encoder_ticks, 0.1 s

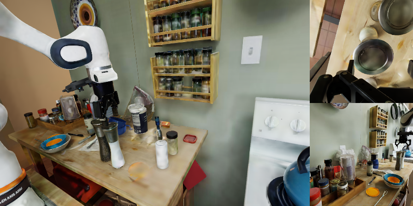R joints -28 -32 7 -158 5 127 44, 333 -128 210, 1 0 -100, 94 34 1, 84. Camera -53 -612 467, 78 54 -32, 54 -84 -9
1727,1683,2129,256,2101,3495,2554,84

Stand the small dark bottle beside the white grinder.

1732,1756,2129,362,2088,3454,2508,45
